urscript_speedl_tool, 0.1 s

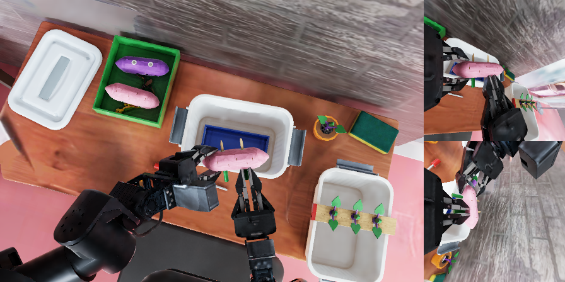R 71 856 76, -14 6 99, 99 -6 14, 9. L -1 871 109, 64 65 41, 14 43 -89, 42. Camera 1049, 0 99 17, 100 0 0

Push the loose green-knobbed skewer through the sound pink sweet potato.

speedl(in_tool([-0.009, 0.001, -0.021, 0.03, 0.01, 0.04]), a=5) # right
rq_move(204) # right
speedl(in_tool([0.005, -0.002, 0.002, 0.00, 0.00, 0.00]), a=5) # left
rq_move(255) # left
